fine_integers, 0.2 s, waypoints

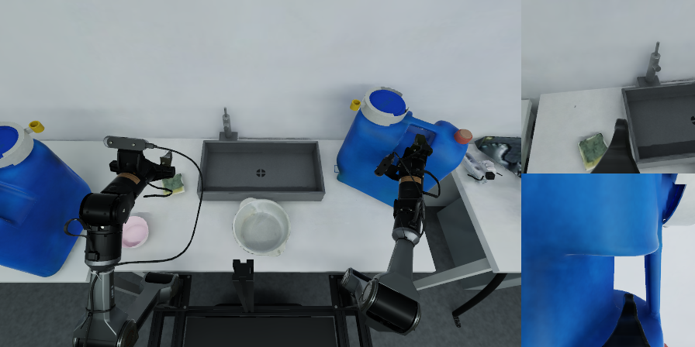R 350 -445 359, 94 -35 -3, 3 0 100, 55. L 258 274 427, 88 -7 -48, -9 -99 -4, 67. Camera -129 21 996, 51 -2 -86, 0 -100 2
35044,-44492,35888,13725,9646,9189,5529,25776,27426,42748,26807,-1561,15962,6692

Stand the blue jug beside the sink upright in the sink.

38896,-46408,36282,13730,9495,9241,5387,25755,27414,42744,26803,-1552,15958,6582
